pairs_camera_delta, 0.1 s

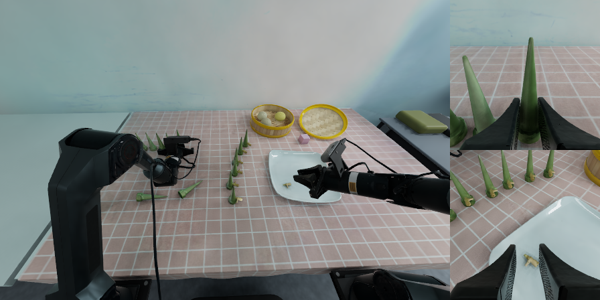R 243 83 493, -56 1 83, 71 -50 49, 23. L -204 -34 684, -4 -57 82, 100 -2 4, 18. Camera 515, 0 -69 -72

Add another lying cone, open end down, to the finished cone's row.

R: position x=+0 y=+0 z=+0 grip=+1 | L: position x=-2 y=-4 z=-3 rotation rx=+0.7 ry=+0.1 rz=-1.1 grip=-18
